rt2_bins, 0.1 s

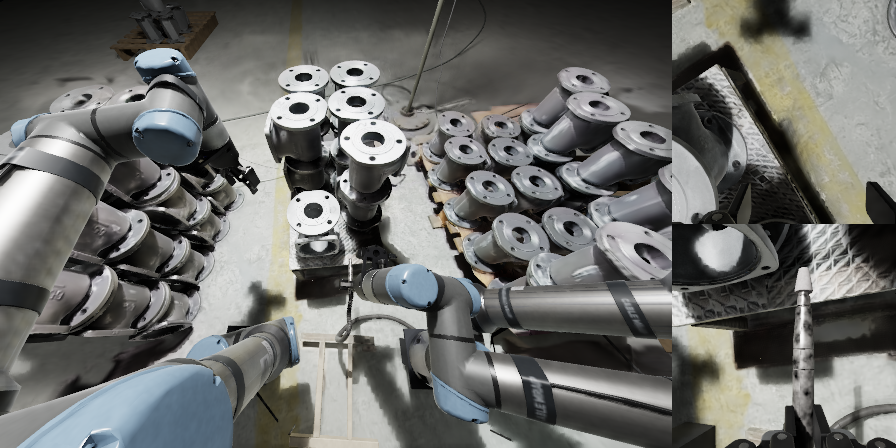R 198 -41 327, 16 29 -94, 0 -95 -30, 16. L 453 293 500, -1 0 -100, 40 92 0, 79. Camera 82 -1 962, 47 2 -88, 2 -100 -1

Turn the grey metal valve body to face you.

0 139 112 121 120 129 124 255 128 128 128 128 128 128 24
